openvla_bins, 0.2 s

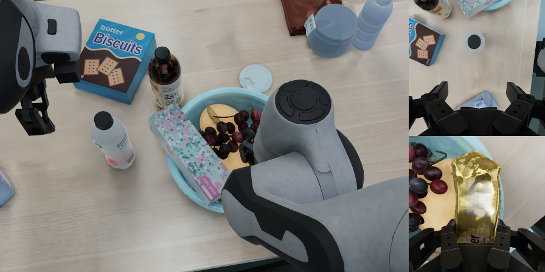R 120 79 878, -1 37 93, 80 56 -22, 46. L -239 -54 710, -2 37 93, 11 93 -36, 85. Camera 944, 0 -37 -93

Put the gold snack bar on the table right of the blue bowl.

128 126 123 128 128 128 18 128 128 128 128 128 128 255
